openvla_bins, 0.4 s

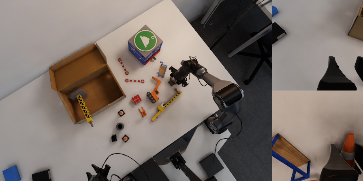R 235 -62 1098, -18 30 94, 63 76 -12, 30. L -211 378 830, -67 -31 68, 54 -83 15, 35. Camera 1088, 0 -16 -99

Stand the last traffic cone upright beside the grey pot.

129 124 120 129 129 133 0 128 128 128 128 128 128 91
